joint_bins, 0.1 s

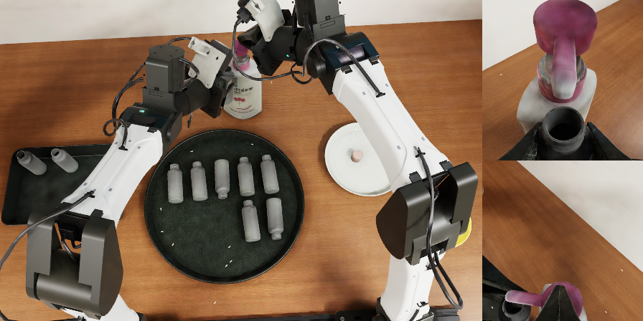R joints 18 117 112 -31 -30 -19, 513 1 278, 52 69 -51, 79 -61 -1, 0. L joints -16 105 76 -4 23 11, 482 38 203, 63 -60 -49, -67 -74 5, 30. Camera 24 20 891, 37 0 -93, -5 -100 -2

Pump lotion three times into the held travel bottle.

128 128 128 128 128 128 1 132 114 107 140 120 123 0
